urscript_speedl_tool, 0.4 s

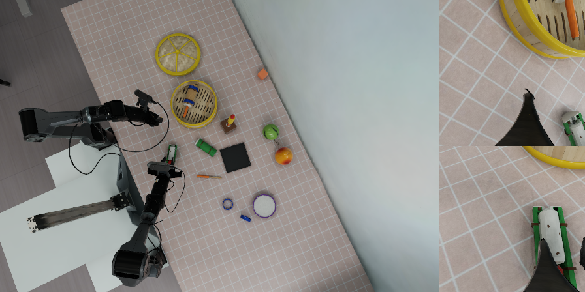R -225 1135 74, 9 63 77, 99 0 -11, 31. L -271 1071 255, 41 91 11, 80 -30 -51, 48. Camera 1199, 0 99 12, 100 0 0

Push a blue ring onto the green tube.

speedl(in_tool([0.026, 0.018, -0.021, -0.02, 0.09, 0.00]), a=5) # right
rq_move(175) # right
speedl(in_tool([-0.001, 0.017, 0.007, 0.03, -0.04, 0.15]), a=5) # left
rq_move(130) # left
